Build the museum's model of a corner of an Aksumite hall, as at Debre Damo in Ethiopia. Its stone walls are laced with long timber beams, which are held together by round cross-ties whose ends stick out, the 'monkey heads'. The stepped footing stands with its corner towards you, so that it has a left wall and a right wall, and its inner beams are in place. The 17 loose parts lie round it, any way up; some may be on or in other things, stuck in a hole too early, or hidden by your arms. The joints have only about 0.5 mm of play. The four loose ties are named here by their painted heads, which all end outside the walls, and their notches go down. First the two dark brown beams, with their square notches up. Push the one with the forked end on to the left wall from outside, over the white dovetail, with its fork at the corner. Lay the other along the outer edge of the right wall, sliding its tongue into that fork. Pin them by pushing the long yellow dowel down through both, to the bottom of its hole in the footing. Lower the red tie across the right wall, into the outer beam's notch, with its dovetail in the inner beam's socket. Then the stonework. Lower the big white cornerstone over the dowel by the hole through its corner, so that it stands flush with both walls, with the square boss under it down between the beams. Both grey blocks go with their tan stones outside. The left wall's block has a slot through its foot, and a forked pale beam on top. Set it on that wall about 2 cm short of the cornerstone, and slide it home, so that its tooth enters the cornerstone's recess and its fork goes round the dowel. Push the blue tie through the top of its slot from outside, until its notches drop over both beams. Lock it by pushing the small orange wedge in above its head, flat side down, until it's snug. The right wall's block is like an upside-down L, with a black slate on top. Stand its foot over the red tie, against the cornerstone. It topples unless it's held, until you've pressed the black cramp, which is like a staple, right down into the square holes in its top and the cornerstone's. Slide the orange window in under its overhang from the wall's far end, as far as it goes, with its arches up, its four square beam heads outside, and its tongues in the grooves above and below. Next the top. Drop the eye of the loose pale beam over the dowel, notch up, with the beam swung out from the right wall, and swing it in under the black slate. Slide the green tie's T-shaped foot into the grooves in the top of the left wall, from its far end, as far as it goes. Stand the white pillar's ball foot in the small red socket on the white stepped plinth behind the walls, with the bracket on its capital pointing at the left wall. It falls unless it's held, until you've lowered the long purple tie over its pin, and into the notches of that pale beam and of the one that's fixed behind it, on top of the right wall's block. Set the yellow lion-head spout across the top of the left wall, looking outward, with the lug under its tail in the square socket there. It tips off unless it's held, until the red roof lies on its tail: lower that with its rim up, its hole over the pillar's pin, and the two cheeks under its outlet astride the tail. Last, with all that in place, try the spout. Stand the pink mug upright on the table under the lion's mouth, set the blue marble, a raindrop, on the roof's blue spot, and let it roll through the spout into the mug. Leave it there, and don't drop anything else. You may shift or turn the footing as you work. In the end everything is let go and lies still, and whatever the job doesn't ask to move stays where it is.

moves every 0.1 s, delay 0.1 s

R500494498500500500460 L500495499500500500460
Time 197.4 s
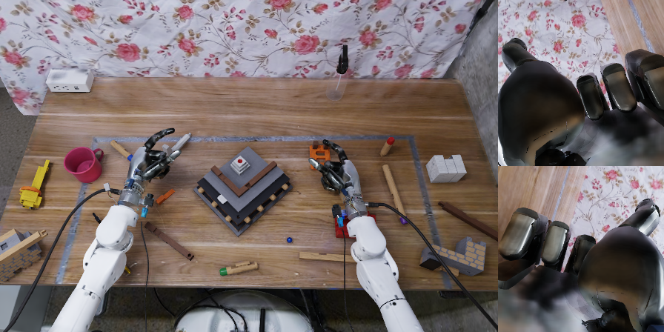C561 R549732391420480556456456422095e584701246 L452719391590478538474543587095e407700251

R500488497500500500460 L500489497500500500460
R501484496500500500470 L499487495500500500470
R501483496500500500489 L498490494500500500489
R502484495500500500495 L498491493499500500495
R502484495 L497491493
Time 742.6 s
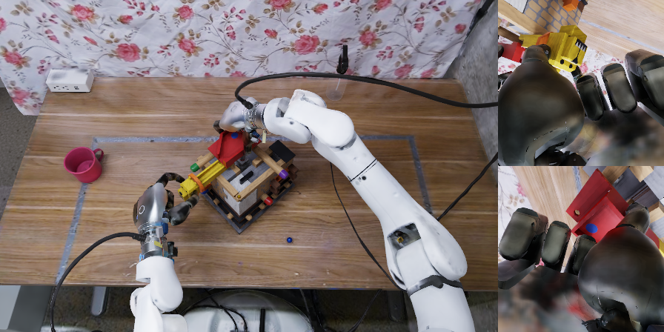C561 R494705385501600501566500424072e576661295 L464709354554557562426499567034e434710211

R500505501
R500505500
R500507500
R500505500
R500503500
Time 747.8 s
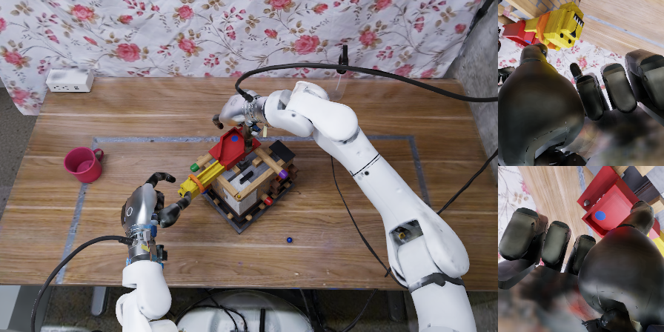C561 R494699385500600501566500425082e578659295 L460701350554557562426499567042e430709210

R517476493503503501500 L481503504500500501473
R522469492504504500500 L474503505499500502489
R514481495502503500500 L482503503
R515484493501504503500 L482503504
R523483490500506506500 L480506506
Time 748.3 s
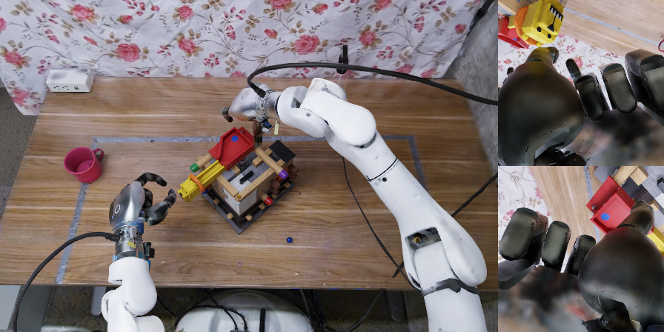C561 R501689382499600504561504421082e585659292 L453702352555558561426499568015e427709210

R529478489500508507500 L474508507499500502500
R518486493500505504500 L482506505
R518488492500506506500 L481506506
R524486489499508509500e528503479 L478509509499501501500
R528485490499509509500e529501478 L473510509
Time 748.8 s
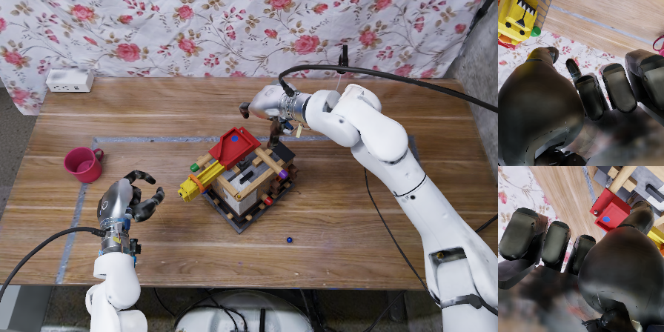C561 R512680376487599504550511414082e595662284 L443706355555559559427499568015e423708210

R529485490499510509500 L473510510499501502500
R529485487499511510500 L472509512
R527487489499510509500 L472508512500500502500
R527488489500509508500 L473506513500500502500
R530488487500511509500 L473505514500501502500
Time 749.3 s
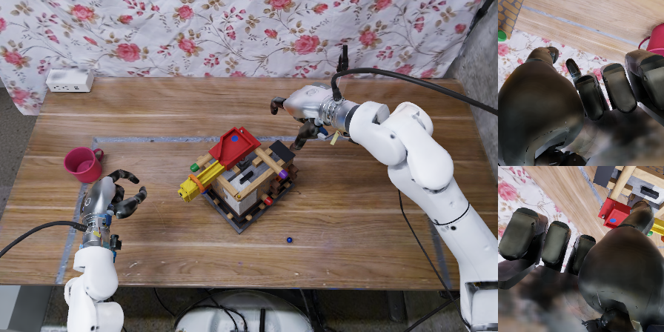C561 R525672371472596507533516407082e606664272 L431713359554562557428499570015e418707211

R530489488499511508500 L474504514
R530491487500510507500 L474503513500501502500
R532491487500511506500 L475504514
R535491486500512506500e519496466 L472504514500500502500
R535492486500511505500e518494466 L474504514
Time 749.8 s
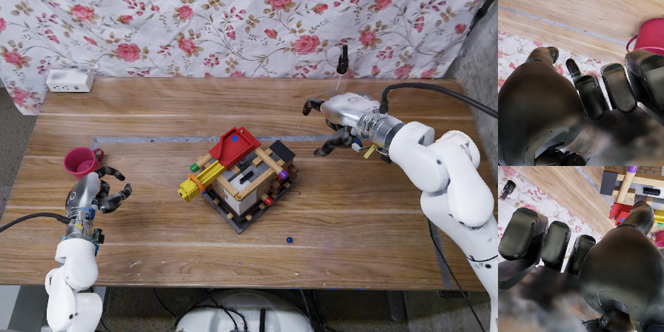C561 R540667364461591513512518402082e614665257 L420718363554565554430499571015e412705215

R536495485500511503500 L475503514501501502500
R536496485500511502500 L475503514e485495512
R524497490500507501500 L481500511
R524499490500506499500 L481500511500500502500
R530501487499506498500 L480501512
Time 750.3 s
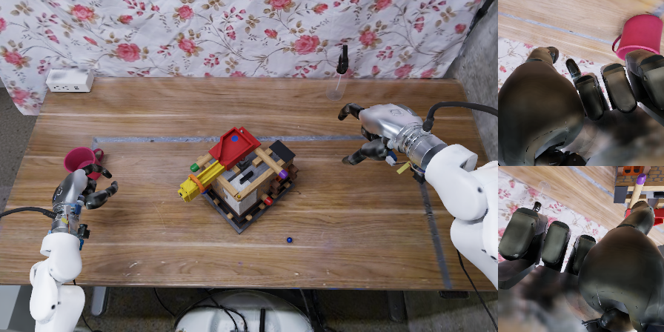C561 R554665358461590518496518402082e619664244 L411723367553566553431498572015e407704219

R536501485499507498500 L474502514500501502500
R526501490500505499500 L481499511
R524504490499503497500 L481499512
R529508487498502495500 L480501513
R535508487498502495500 L475503514500500501500
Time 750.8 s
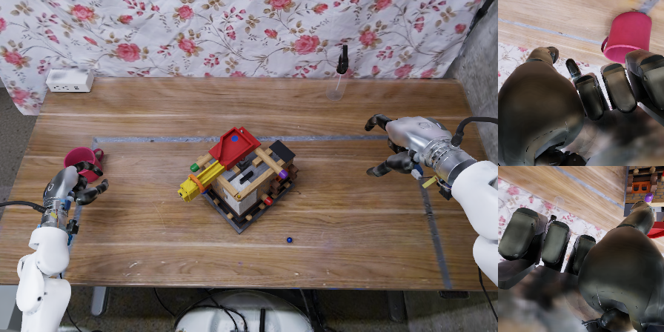C561 R568666351467592519491517402082e620666235 L401727371553568551432498573015e404702223

R526506492499502497500 L482499511
R525510492498500497500e503498484 L482498512501501501500
R528516489497498495500e503497481 L480501513
R535519488496498494500 L474503514501500502500
R525513492497499496500 L482499512
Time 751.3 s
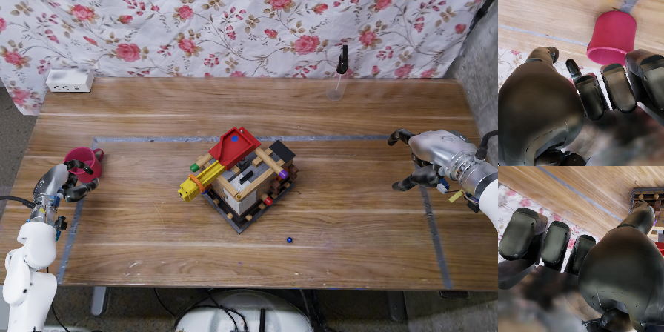C561 R581672345474595514494513401082e621667227 L392732375552569549433498574015e400700228

R522516493497498499500 L484499513
R523523491496495500500 L484502514501501501500
R526528490494495500500e502496487 L481503514
R520520494496498500500e504491489 L486499512
R515518496497498499500 L490498511501500500500
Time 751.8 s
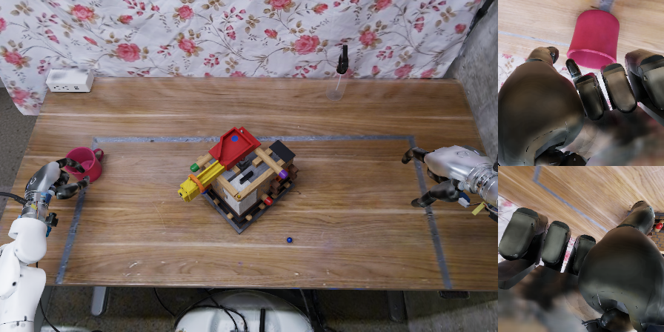C561 R591681341474596507500507400082e621668223 L385736379551571549433497575015e398698234

R510519496496496500500 L493499510
R508519497496497500500 L493498510
R507516499497498500500 L495497509
R505513499498498500500 L496496509
R504510499498498500500e503492498 L497496508
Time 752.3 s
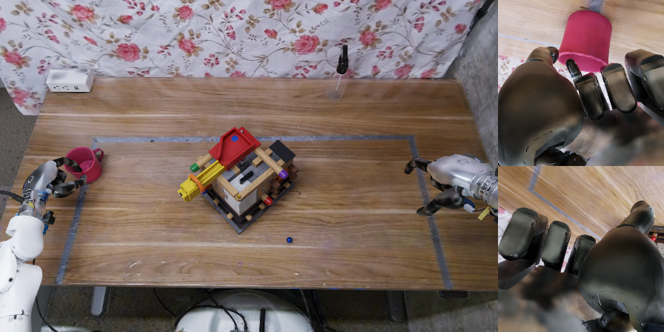C561 R594688339474597501505502400082e621665222 L382738381552571548434498575015e397697237

R503509499e503491498 L497495508
R504509499498499499500 L497495507501500501500
R505509498498498500500 L497495507
R504509499 L498495507
R503506500 L499494507
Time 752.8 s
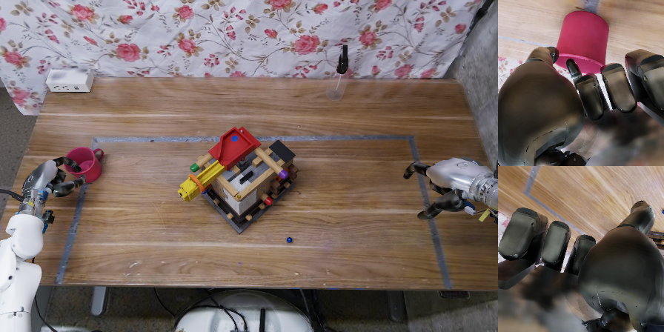C561 R595691339474597498508500400082e622663222 L381740382551571548434497575015e397697239

R501503500 L499493506
R501502500 L499492505
R501502500 L499493505
R501502500 L500493505
R501502500 L500494504
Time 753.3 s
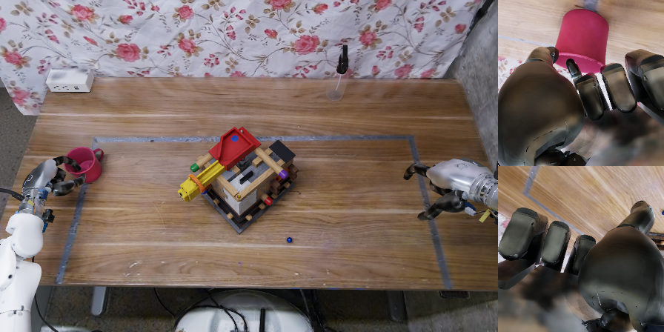C561 R595692339474597498508500400082e622663222 L381739383551571548434497575015e397697240

L500497502
L500498501
hold
hold
L503504503
L505508504500501499500
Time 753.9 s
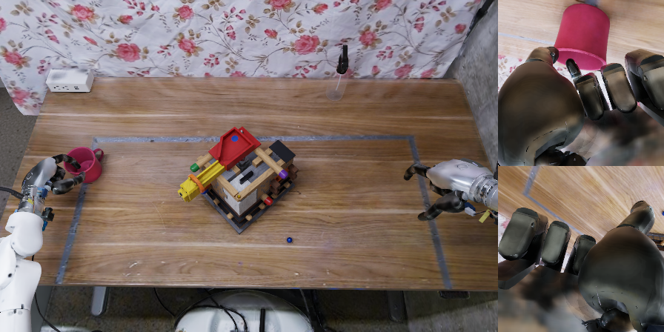C561 R596692339474597498508500400082e622664221 L381738383551571549434496575015e397697241

L507511504
L504507503
L504505503
L504506503
L505508503
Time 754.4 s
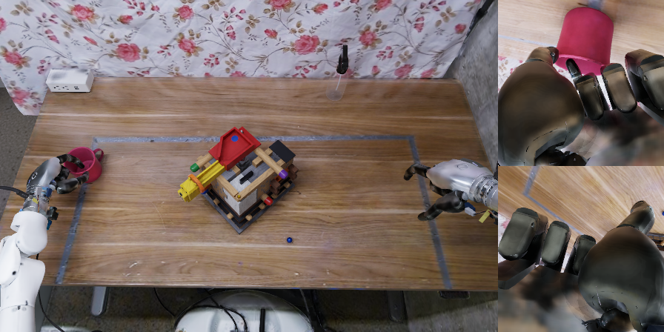C561 R596692339474597498508500400082e622664221 L383741385552570548434497575015e398697243

L504508502
L504508503
L503505502
L503503501
hold
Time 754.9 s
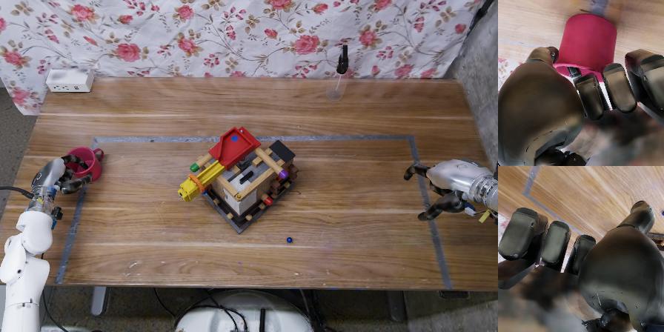C561 R596692339474597498508500400082e622664221 L384744386552570548434497575015e399697244

hold
hold
hold
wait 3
L500500500500501500484
L500500500500501500484
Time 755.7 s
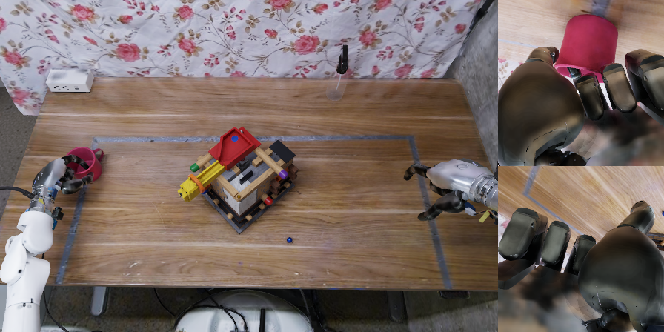C561 R596692339474597498508500400082e622664221 L384744386552570548435497576006e399697244

hold
hold
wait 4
L500490500
L500480499
L500472499
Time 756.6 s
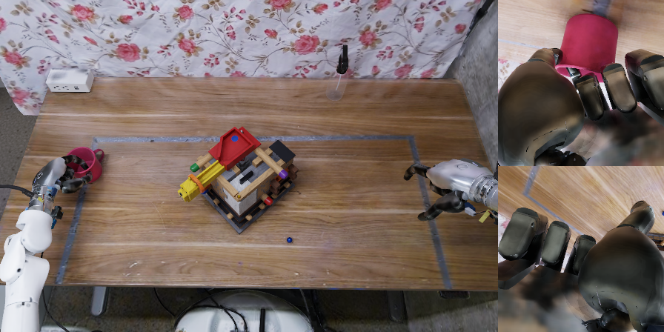C561 R596692339474597498508500400082e622664221 L385741387553570547435498576005e398697244

L498474498
L499486497
L499495497
L500502496
L500502497
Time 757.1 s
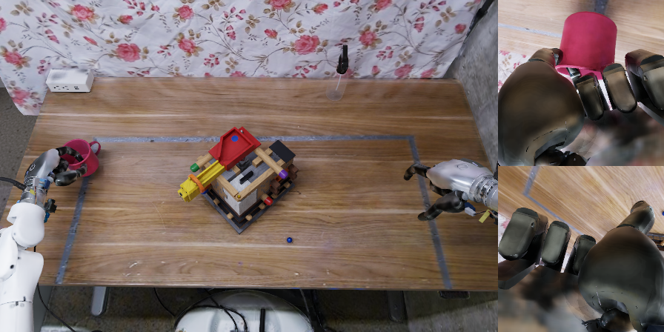C561 R596692339474597498508500400082e622664221 L384734387553570548435497576005e397696243

L500501497
L499501498
hold
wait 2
L513496493501504500498
L525493486501507501498
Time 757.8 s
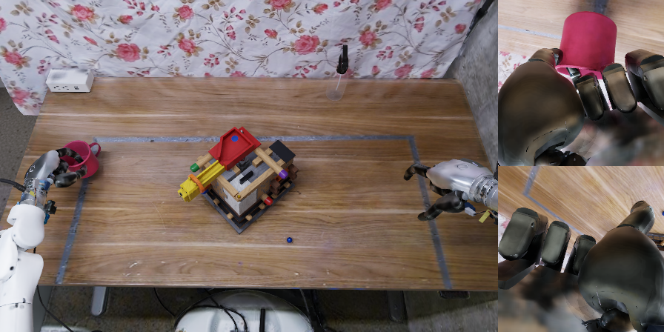C561 R596692339474597498508500400082e622664221 L385733385553570548436497577005e397696241

L531492483500509501498
L531498481500511500498
L532501480501512500498
L532504479500512501499
L520504486500508501499
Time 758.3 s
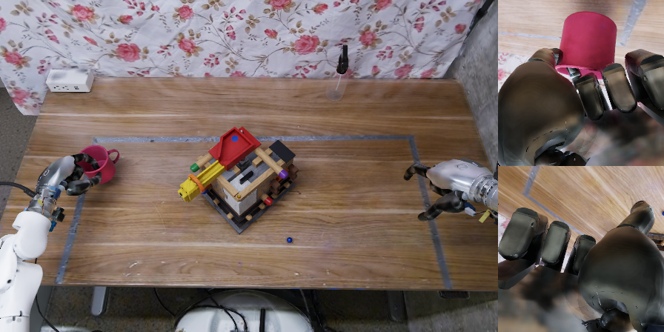C561 R596692339474597498508500400082e622664221 L401731376561570538451495587005e396696235

L520503487500508500499
L527503484500510500499
L534504481500513501499
L522504487500509500499
L521503487500508500499
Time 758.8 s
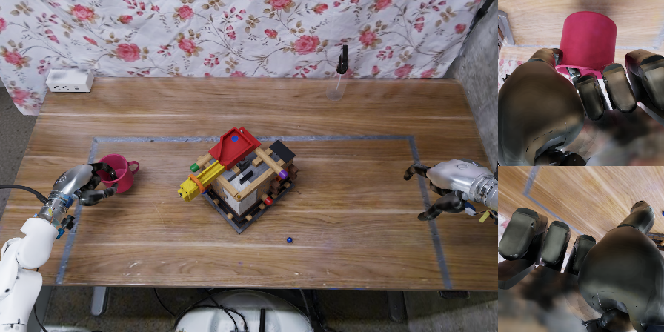C561 R596692339474597498508500400082e622664221 L413731369566570528467493594005e394696232

L526504484500510500499
L534504481500513500499
L521504488500508500499
L520503488500507501499
L527503484500510501499e495495499
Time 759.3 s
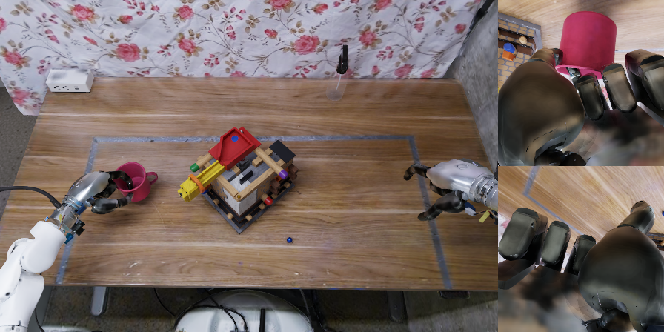C561 R596692339474597498508500400082e622664221 L423732363569570519481493598005e393695231

L535504480501513500499e495495501
L521504487500508500499
L520503488500508500499
L526502485500510500499
L534503482501513500499
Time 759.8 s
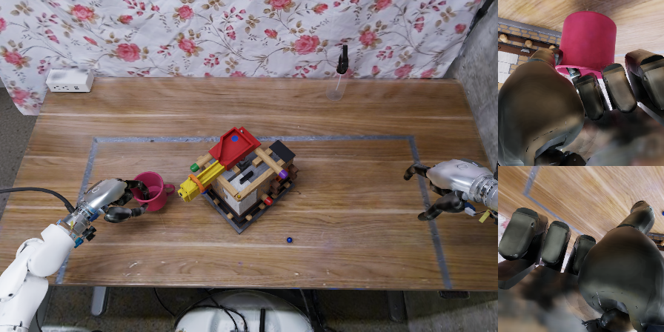C561 R596692339474597498508500400082e622664221 L437735353571570506499492600005e392694231

L521499492501508500499
L521497494501508500499
L526497491502510500499
L533498487502512500499
L521498494502508500499
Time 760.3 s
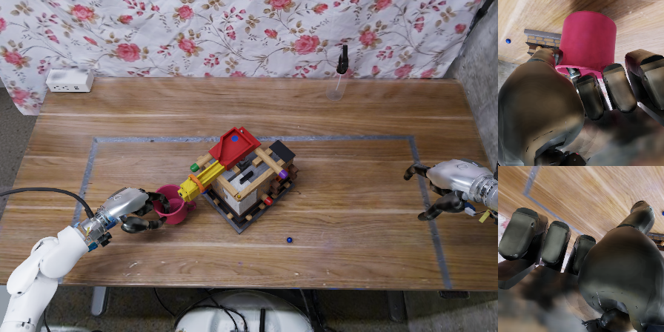C561 R596692339474597498508500400082e622664221 L450736345571570494516491598005e392694234

L518500497501506500499
L518502498501505500499
L520502497501505500499
L516501499502503500499
L513500501502502499499
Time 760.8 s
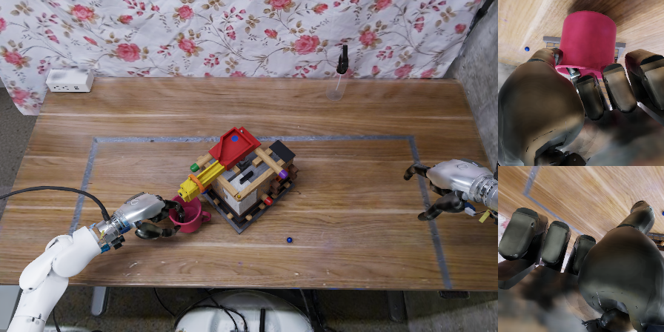C561 R596692339474597498508500400082e622664221 L457739342570571489525491597005e394695236

L511498501501502499499
L508500503
L505501506
L504502507
L504500507
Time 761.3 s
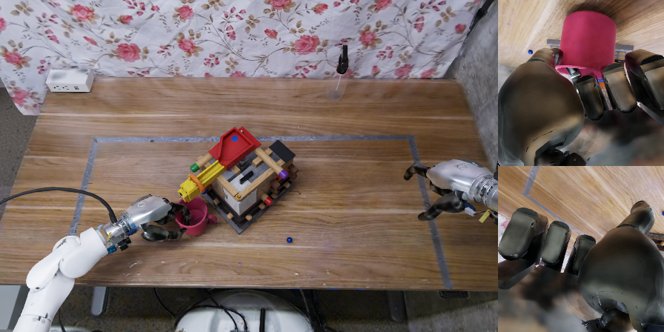C561 R596692339474597498508500400082e622664221 L460742341570571488526491596005e395696237

L504499507
L504499506
L503498505
L503496505
L502495505
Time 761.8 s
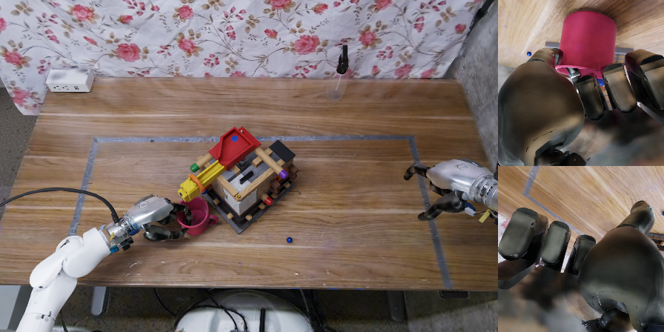C561 R596692339474597498508500400082e622664221 L461743342570571488526491596005e396696238

L502495505
L502496504
L502496504
L502497503
L501498502
hold
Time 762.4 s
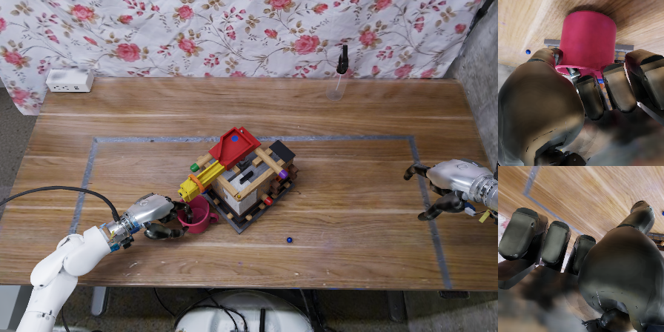C561 R596692339474597498508500400082e622664221 L461742343570570488526490596005e396696239

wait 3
L500502500
L499504500501501500499
L499506500
L499506502502500500499
L500503502
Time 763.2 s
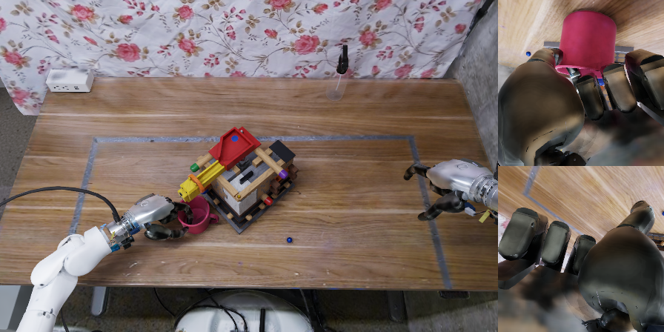C561 R596692339474597498508500400082e622664221 L461744343570571489527488596005e397696240

hold
hold
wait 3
L500500499500500501514
L500500500500500501513
L500500499499500500508
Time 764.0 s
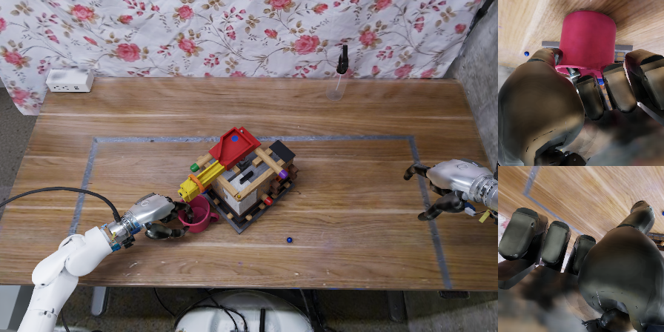C561 R596692339474597498508500400082e622664221 L461743344570571490527487595011e397697240

L499502498
L496500499
L494496500
L491492500
L488489501
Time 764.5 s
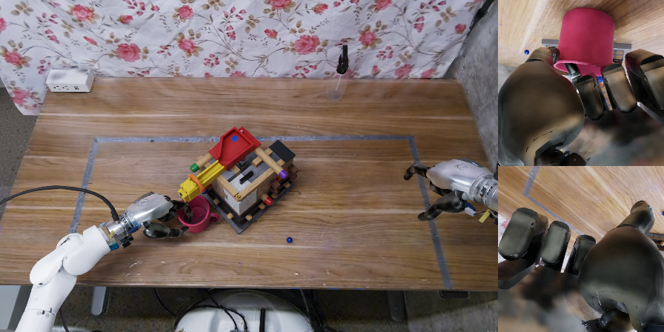C561 R596692339474597498508500400082e622664221 L460741344570570489527488596012e396696240

L485488501
L484487500
L490492500
L496498499
L500502498
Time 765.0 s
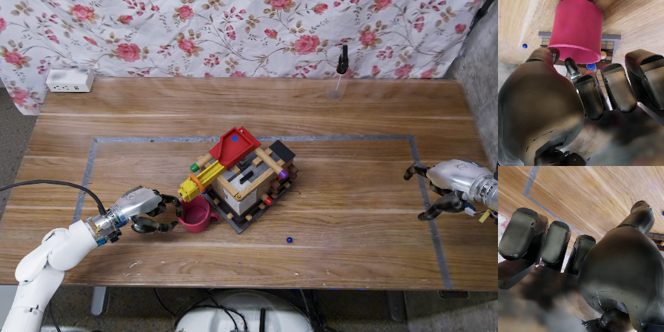C561 R596692339474597498508500400082e622664221 L454736345570571490526488596012e393694240

L500502498
L500502498
L500501498
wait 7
R489510499500500500460 L489490500500499502500
R478519499501501501460 L478481499500498504500
R470525497500500501469 L471476499501497504500
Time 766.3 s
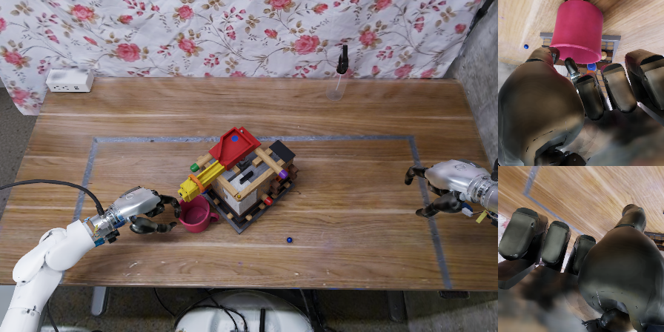C561 R592695339474597499507501400041e621665221 L451733345569572490526489596012e391692238

R470524496500500501489 L471478496500496506500
R471523497500500501495 L470479495499496508500
R472523497 L471478493499496508500
R480516497 L479485495500497506500
R479516497501500501500 L479486494500497506500
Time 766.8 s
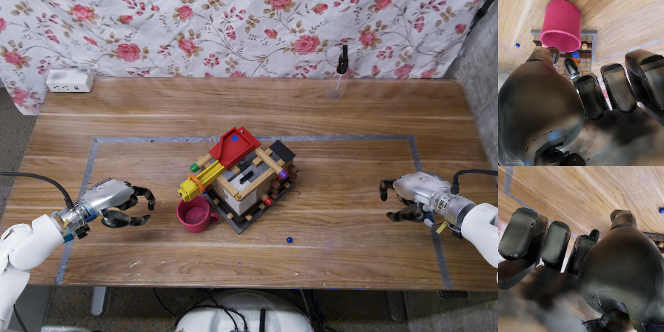C561 R580706338473596499507501400029e619670218 L437721344562579495520491598012e383684231

R476518498 L475482494499497507500
R471523496 L471477495499496508500
R479516497 L479485496500497506500
R479516497500499501500 L480485495499498506500
R476518498 L475482495499498507500
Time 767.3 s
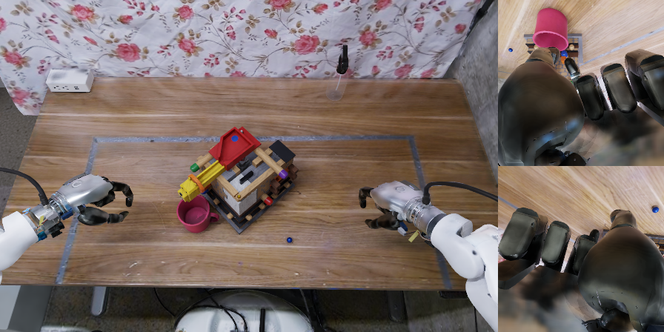C561 R571714338472596501506503400029e617674217 L426713342553585497516494599012e378677226

R471522497500500501500 L470475497500497508500
R478515497 L479483497500497506500
R478514497501500501500 L480484496499498506500
R476517499 L476482495499498508500
R471522497 L470475497500497509500
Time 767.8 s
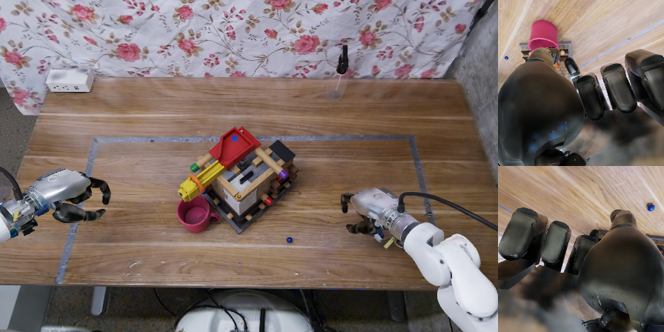C561 R560724338471596503505504400029e615677217 L414703341543590498512496599012e375671223

R478515497500500501500 L480482498500498506500
R477515498 L480483498499499508500
R473519499501500502500 L475480497498499511500
R469523497 L472474498499498512500
R469524496 L484484499500499507500
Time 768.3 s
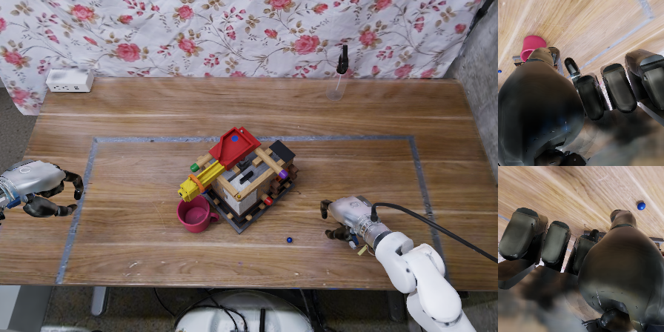C561 R548733337469595504504505400029e611683219 L402693340528596497509500600012e372666223

R470524497 L495495500
R472523498500500501500
R482515498
R487513499
R490513501
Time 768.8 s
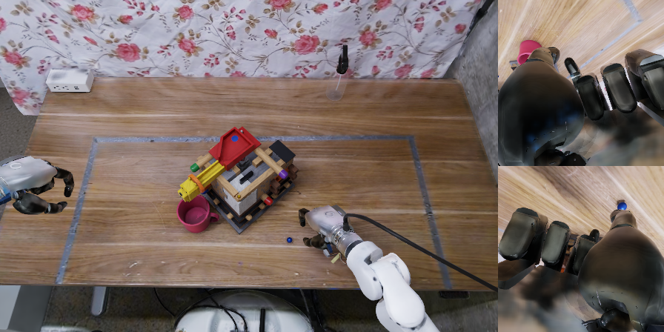C561 R538742337469595504504506400029e606689221 L400692340526597498509500600012e371664223

R489514500
R491511500500501501500
R493508500
R495507500
R496506501
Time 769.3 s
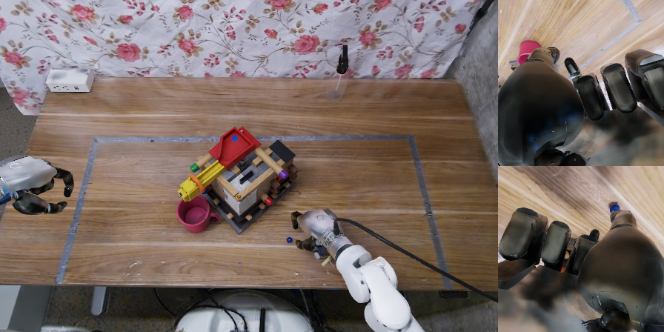C561 R533748337468595504504505400029e604692221 L400692340525597498509500600012e371664223

R496506501
R496506501
R496505500
R498503501
hold
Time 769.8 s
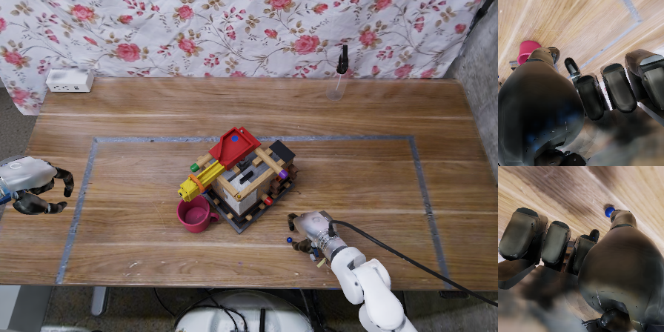C561 R531750336468595504504505400029e602693221 L400692340525597498509500600012e371664223

hold
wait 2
R499505500
R497510500
R497512499
R498508499
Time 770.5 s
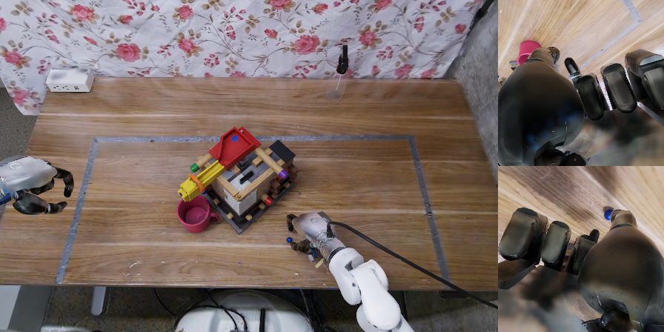C561 R531753337468595504503506400029e601694222 L400692340525597498509500600012e371664223

R498506499
R498506500
R497507500
R498508500
R498508499
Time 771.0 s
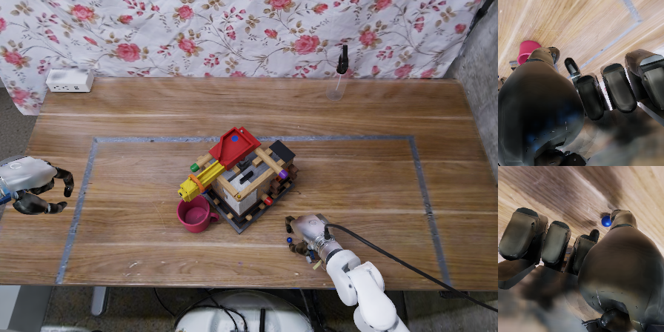C561 R530756337468595504503506400029e600695222 L400692340525597498509500600012e371664223

R499505499
R499502500
hold
hold
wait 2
R499501499501500500472
